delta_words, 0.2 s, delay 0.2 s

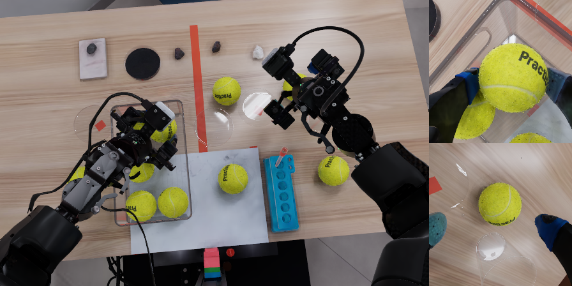R 169 716 286, -2 88 47, 67 -33 66, 91. L -116 757 208, 34 76 55, 73 15 -66, 62. Camera 816, 0 97 22, 100 0 0

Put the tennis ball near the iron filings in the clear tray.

R right 7 down 5 near 2 ccw 1 tipright 1 open 1 L right 5 down 11 away 5 cw 2 close 14
